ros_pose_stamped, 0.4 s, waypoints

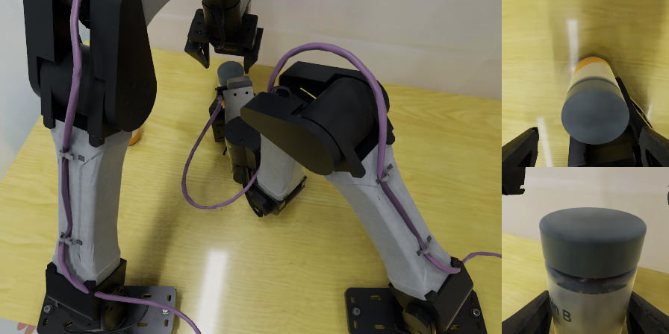R 401 53 42, 98 18 -7, 18 -98 3, 50. L 407 61 120, 4 0 -100, -15 -99 -1, 69. Camera -53 13 600, 46 1 -89, 1 -100 0
right_pose: {position: {x: 0.4013, y: 0.0529, z: 0.0422}, orientation: {x: -0.729, y: -0.075, z: -0.679, w: 0.051}}
right_gripper: {position: 0.0501}
left_pose: {position: {x: 0.4074, y: 0.0612, z: 0.1195}, orientation: {x: -0.997, y: 0.076, z: -0.019, w: 0.003}}
left_gripper: {position: 0.0687}

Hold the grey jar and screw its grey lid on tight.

right_pose: {position: {x: 0.4013, y: 0.0531, z: 0.0421}, orientation: {x: -0.729, y: -0.075, z: -0.679, w: 0.051}}
right_gripper: {position: 0.0097}
left_pose: {position: {x: 0.4047, y: 0.0573, z: 0.1260}, orientation: {x: -0.997, y: 0.076, z: -0.024, w: -0.007}}
left_gripper: {position: 0.0701}
